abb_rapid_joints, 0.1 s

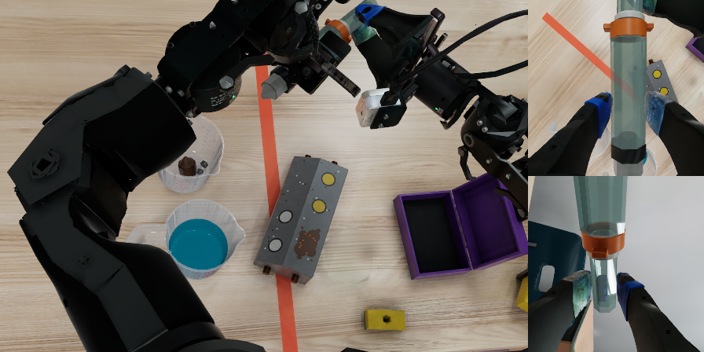R joints 37 34 -50 70 -43 -8 16, 447 -58 261, 75 66 -9, 5 7 100, 19. L joints -70 -25 64 78 -70 -1 71, 391 10 263, 30 -41 -86, -74 -67 6, 27. Camera 1 202 865, 37 -20 -91, -8 -98 18
T_ROB_R: MoveAbsJ [37.1,34.5,-49.9,69.8,-42.9,-7.8,16.5], vmax, fine, tool0;
T_ROB_R: g_MoveTo 19.1;
T_ROB_L: MoveAbsJ [-69.5,-24.8,63.7,78.5,-69.5,-0.8,71.3], vmax, fine, tool0;
T_ROB_L: g_MoveTo 26.9;

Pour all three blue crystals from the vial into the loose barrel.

T_ROB_R: MoveAbsJ [39.5,36.9,-51.2,70.8,-46.5,-7.4,18.5], vmax, fine, tool0;
T_ROB_R: g_MoveTo 0.0;
T_ROB_L: MoveAbsJ [-64.6,-27.8,61.8,84.7,-68.5,3.3,64.6], vmax, fine, tool0;
T_ROB_L: g_MoveTo 0.0;
